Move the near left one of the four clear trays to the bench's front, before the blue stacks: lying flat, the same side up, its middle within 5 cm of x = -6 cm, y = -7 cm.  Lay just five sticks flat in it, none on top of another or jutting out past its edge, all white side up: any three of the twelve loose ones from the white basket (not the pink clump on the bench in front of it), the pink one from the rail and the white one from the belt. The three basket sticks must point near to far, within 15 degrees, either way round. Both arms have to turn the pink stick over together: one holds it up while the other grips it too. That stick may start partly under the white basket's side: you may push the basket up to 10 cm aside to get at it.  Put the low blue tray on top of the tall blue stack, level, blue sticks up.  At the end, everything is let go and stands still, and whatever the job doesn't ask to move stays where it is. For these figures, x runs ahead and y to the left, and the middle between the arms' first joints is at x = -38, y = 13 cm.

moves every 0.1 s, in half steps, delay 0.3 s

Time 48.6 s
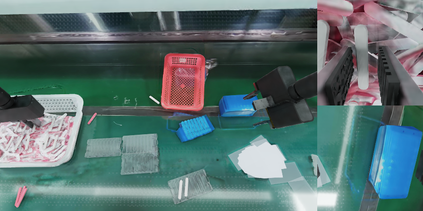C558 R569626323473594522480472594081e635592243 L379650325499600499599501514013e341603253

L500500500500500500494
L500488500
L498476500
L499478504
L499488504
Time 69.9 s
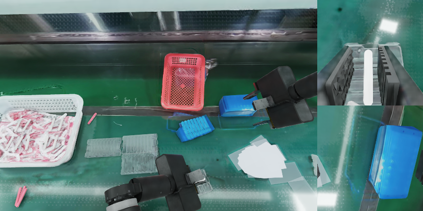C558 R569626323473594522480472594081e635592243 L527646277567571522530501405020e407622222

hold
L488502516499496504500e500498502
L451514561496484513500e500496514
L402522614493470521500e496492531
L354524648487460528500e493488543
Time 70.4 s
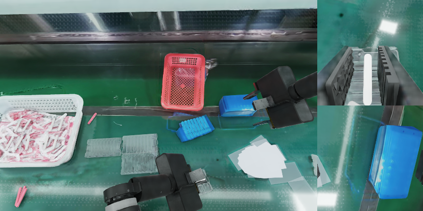C558 R569626323473594522480472594081e635592243 L527645277566572522531500405020e408622222

L317518661484452530500e495482553
L288508655478444531500e493478557
L279498628474440530500e496474559
L287482598473442526500e497472557
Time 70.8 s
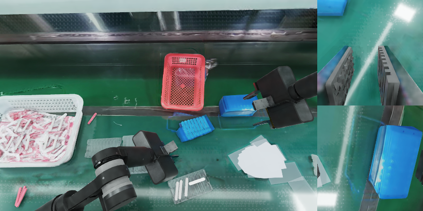C558 R569626323473594522480472594081e635592243 L502650301546584529552501415020e407620228

L309476563472446520500e498472551
L343474534476454513500e499476542
L387476517481466509500e500480532
L435484508489480506500e501486520
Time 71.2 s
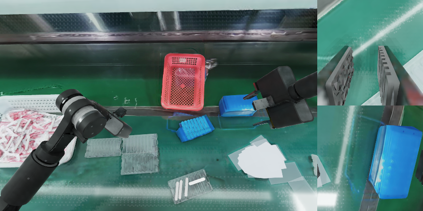C558 R569626323473594522480472594081e635592243 L456650324514596523583501444020e406615239

L476492505496492501500e501494510
L498496500
hold
hold
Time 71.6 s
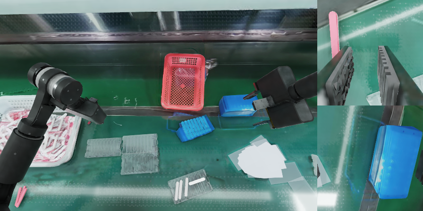C558 R569626323473594522480472594081e635592243 L436646327504599513593501463020e406612245

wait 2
L490502503500496500500e489500506
L467502508500484500500e460504515
L438502516500472502500e424508524
L416502519500466502500e401506529
L409498516500464502500e395502528
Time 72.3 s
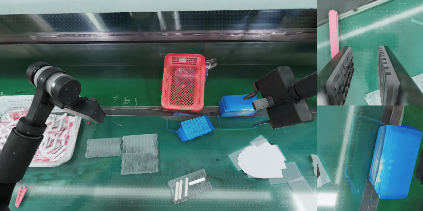C558 R569626323473594522480472594081e635592243 L436646327505599513594499466020e404612246

L415498511501468504500e404498523
L444498507501482504500e439496514
L472498506500494502500e472498506
L492500503
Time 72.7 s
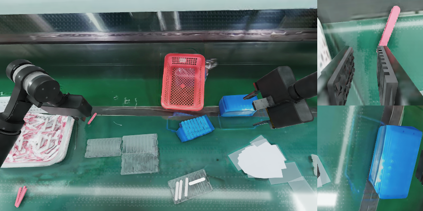C558 R569626323473594522480472594081e635592243 L421646330502599513600499491018e387613251

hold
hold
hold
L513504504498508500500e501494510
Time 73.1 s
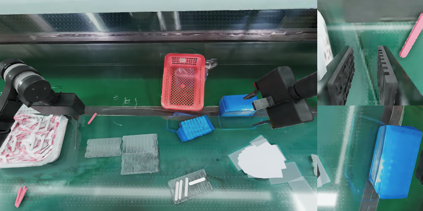C558 R569626323473594522480472594081e635592243 L416646330500599513600500496018e381612253

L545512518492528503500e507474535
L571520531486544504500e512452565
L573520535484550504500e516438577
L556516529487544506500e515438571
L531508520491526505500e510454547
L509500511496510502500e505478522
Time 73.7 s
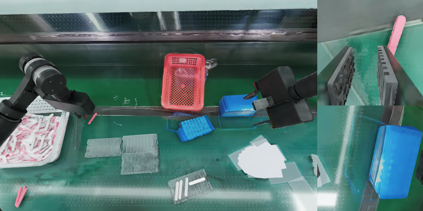C558 R569626323473594522480472594081e635592243 L425650334501600505596501474018e381606260

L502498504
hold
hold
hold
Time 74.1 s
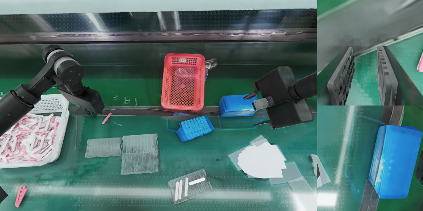C558 R569626323473594522480472594081e635592243 L430652337499600499591501458018e383598269

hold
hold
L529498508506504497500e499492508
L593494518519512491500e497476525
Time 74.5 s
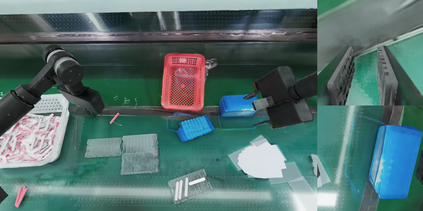C558 R569626323473594522480472594081e635592243 L430652337499600499591501458018e383598270

L633494511525518489500e496464535
L604500497517516492500e498468529
L540502497508508499500e498484514
hold
hold
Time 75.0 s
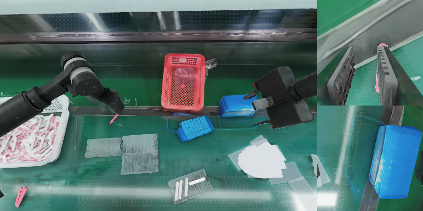C558 R569626323473594522480472594081e635592243 L452651339507599511586499450018e384594273

hold
hold
L498508500e498502498
L494522499e497508494
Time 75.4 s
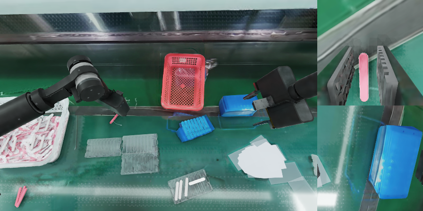C558 R569626323473594522480472594081e635592243 L455651339508599513585500448018e383592275

L494526497498502500500e497510492
L496516497e498504496
L498504498
hold
hold
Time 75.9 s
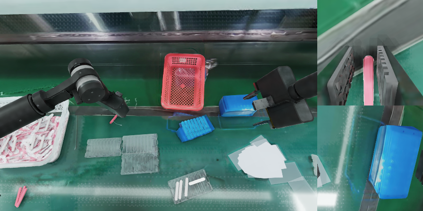C558 R569626323473594522480472594081e635592243 L454654339507599513585501448018e383593274

hold
L502500500500500500482
L502500500500500500482
L500500500500500500494
L500500500500500500494
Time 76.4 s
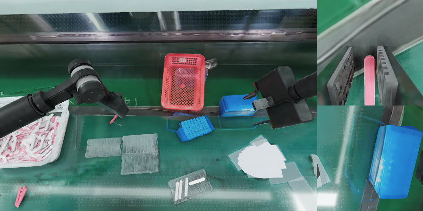C558 R569626323473594522480472594081e635592243 L454654339507599513585500448012e383593274

L500500500500500500494
L502488500
L504478501
L506472501
L506470501e518504496
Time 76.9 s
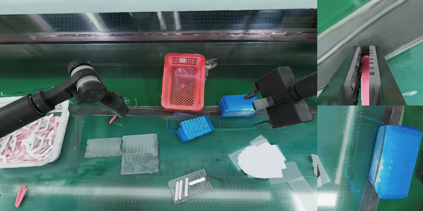C558 R569626323473594522480472594081e635592243 L454654339507599513585500448006e383593274

L506470501e519506493
L512480498
L506490499
hold
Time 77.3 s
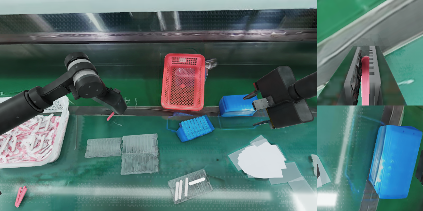C558 R569626323473594522480472594081e635592243 L453649340506599513585501448006e384592275

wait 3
L508500497501502496494e498504496
L533500490500506484494e491514489
L562498478500512468494e485524480
L582488467502518455494e478536469
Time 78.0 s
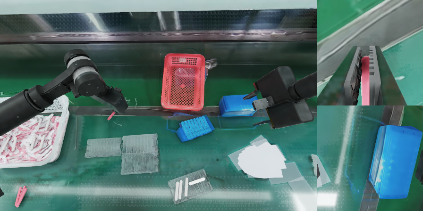C558 R569626323473594522480472594081e635592243 L455647339507599513585501448007e385593274

L595472457503518445494e471544459
L599448453506516437494e468548454
L593420452509514430494e463552444
L573396456511510430494e464550440
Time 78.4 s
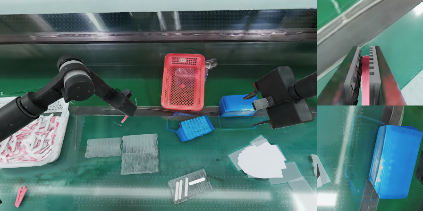C558 R569626323473594522480472594081e635592243 L471643334536592512576479438007e382598270

L553374461515506427494e462548436
L528366470515500431494e463544436
L501366476514494440494e466538438
L484374482513492448494e468532444
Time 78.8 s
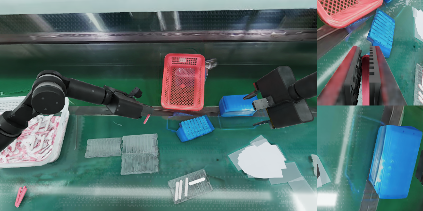C558 R569626323473594522480472594081e635592243 L491623325579560513549450428007e375608259

L474396485512492456494e474526453
L473422491508492469494e479518462
L481456492504494481494e487510477
L492484497501498494494e495504491
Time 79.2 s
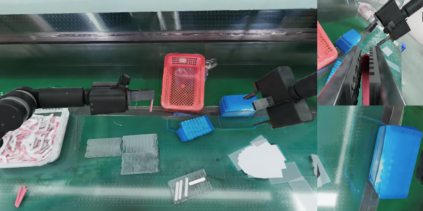C558 R569626323473594522480472594081e635592243 L492594320596518520527442423007e369615247

hold
hold
hold
hold
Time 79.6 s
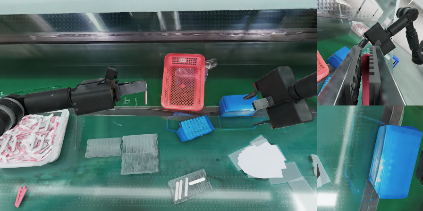C558 R569626323473594522480472594081e635592243 L489586319597506524523441422007e367617243

R484500500497502506500e490506503
R439502496487506524500e463526509
R380500491474512546500e423550514
R333488485460516566500e385566515
R298464480448518581500e352574513
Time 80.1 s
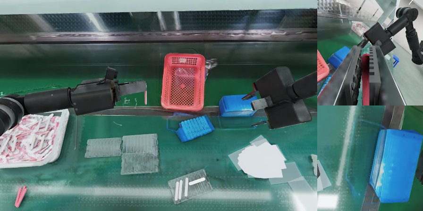C558 R566627322469593520482474595081e631593243 L489586319597506524523441423007e367617243

R287436477437518591500e331570506
R295412476432514596500e318558497
R320396481432510596500e317544487
R359394488435506587500e332526481
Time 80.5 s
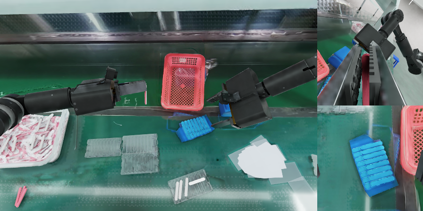C558 R531621319428569498501503600081e608605246 L489586319597506524523441423007e367617243

R396404493443500574500e354510481
R431426497457498558500e389500484
R462454499472500536500e432500487
R484482498490500513500e471500492
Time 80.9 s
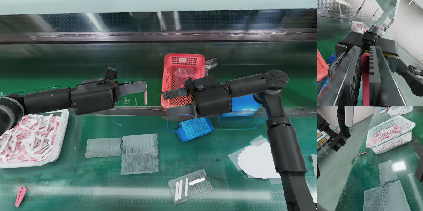C558 R499599316401506484489549587081e575613244 L489586319597506524523441423007e367617243

R496496501
hold
hold
hold
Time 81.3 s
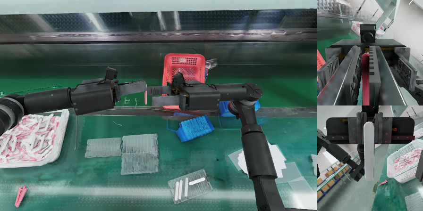C558 R491591315403481485477559577081e561613241 L489586319597506524523441423007e367617243

hold
R491502495e495502495
R478508487e490504487
R476508485e490506487
R487506492e495502493
R496502499
hold
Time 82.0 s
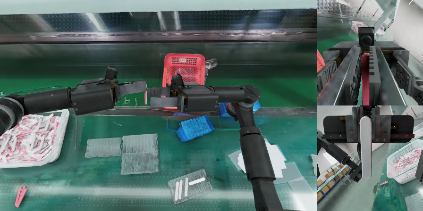C558 R490592315403481485477559577081e560614241 L489586319597506524523441423007e367617243

hold
hold
R500500500502500500460
R500500500502500500460
R500500500500500500460
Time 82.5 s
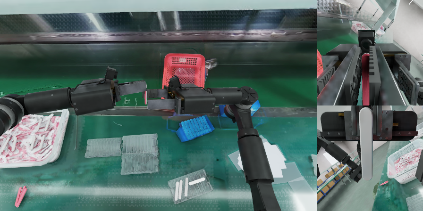C558 R489592314403481485476559577081e560614240 L489586319597506524523441423007e367617243

R500500500500500500460
R500500500500500500466
R500500500500500500485
R500500500500500500495
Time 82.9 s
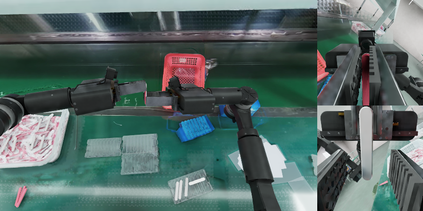C558 R488593314403481485476559577025e560614240 L489586319597506524523441423007e367617243

R500500500500500500495
R500500500500500500495
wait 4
L500500500500500500518
L500500500500500500518
L500500500500500500509
hold
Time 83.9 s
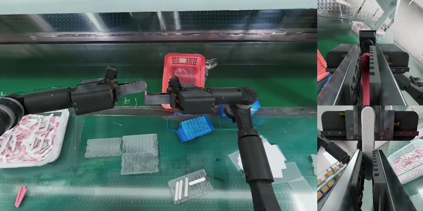C558 R488593314403481485476559578006e560614240 L488586319597507524523441422011e367617243

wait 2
L492500499e486496504
L471494496498506502500e452482520
L447490493497514506500e414460539
L425484496497514508500e390440551
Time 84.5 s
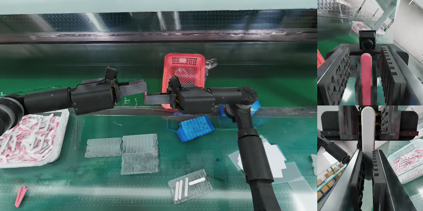C558 R488593314403481485476559578006e560614240 L488586319597506524523441423024e363616245

L415478497497512508500e383430545
L423478498497510508500e398432535
L448486501499506508500e434452523
L478496501e473478508
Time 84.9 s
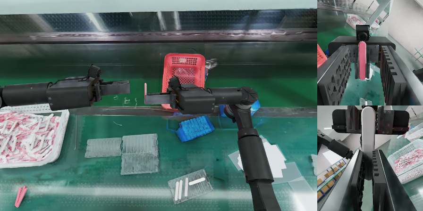C558 R488593314403481485476559578006e560614240 L477583317598510515517438423024e350609250

L494498503
hold
hold
hold
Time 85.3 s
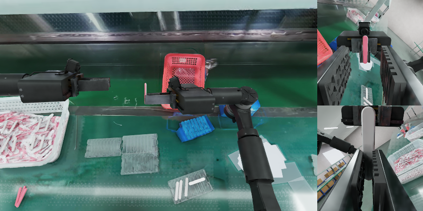C558 R488593314403481485476559578006e560614240 L468581317598514511518438423024e337601254

hold
R497504492501498496495e504500499
R486518472510490483495e514500502
R477538447518482465495e529500506
R478560424526476450495e543500507
R488580411533470441495e554498511
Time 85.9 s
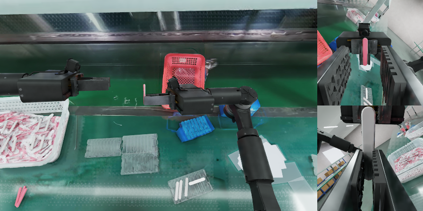C558 R487594312403484483477558578007e561614240 L468581317598514511517438423024e337601254

R510600404540466432495e562496514
R536616405545464424495e573492515
R566620415547466423495e578490514
R592614430547468425495e580488512
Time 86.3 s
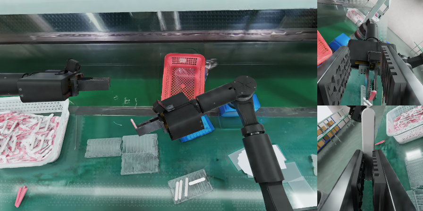C558 R483609295410527466482549585006e569614241 L468581317598514511517438423024e337601254

R610600443547470429495e580484510
R620580458548472435495e580482510
R615558471543476444495e573480507
R608540480538480453495e567480505
